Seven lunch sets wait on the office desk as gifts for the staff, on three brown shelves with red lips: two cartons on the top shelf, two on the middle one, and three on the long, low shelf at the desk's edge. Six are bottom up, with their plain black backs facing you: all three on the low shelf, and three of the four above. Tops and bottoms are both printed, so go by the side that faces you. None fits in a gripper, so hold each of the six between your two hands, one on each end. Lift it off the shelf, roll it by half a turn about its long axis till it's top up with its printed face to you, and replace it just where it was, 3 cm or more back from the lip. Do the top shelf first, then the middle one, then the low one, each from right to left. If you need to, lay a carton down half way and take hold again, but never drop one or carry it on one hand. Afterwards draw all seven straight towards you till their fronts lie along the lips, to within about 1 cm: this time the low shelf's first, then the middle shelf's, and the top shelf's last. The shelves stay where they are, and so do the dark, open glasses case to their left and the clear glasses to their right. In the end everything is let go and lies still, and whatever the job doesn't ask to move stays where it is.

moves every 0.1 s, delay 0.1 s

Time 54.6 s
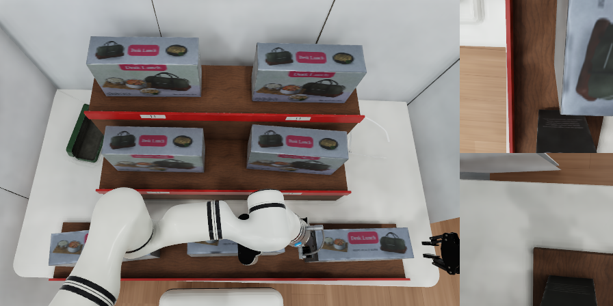C569 R625699263469593520502521402023e623617203 L555699268544590495498506600024e466625266

R499529508 L500530497e502507496
R498531508 L500533495e503506496
R498530509 L502532496
R495523507 L504525496
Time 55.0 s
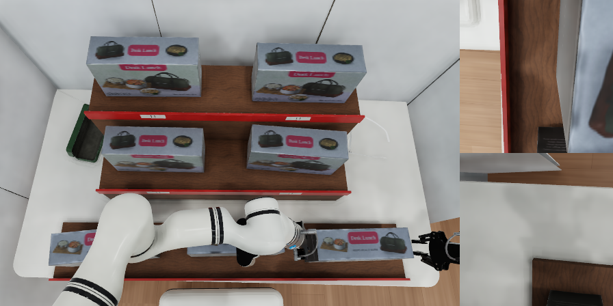C569 R626711265469593520502521402023e622622206 L555711267544590495498506600024e467628264

R492517506 L505518497
R489510503 L509510498
R486505501 L511506498e515492498
R480500500500498503500 L518497496499500497500e512489501
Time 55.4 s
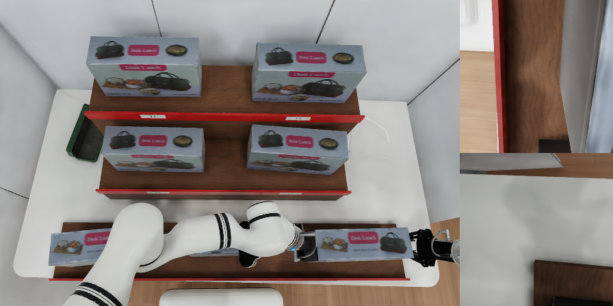C569 R621717267469593520502522402023e620626208 L558718266544590495498507600024e470630261

R475497500500497506500 L521490497500500494500
R477495500500498506500 L519487497500500494500
R479493500500498506500 L518485497500501494500
R479485500500497508500 L517477497500501494500
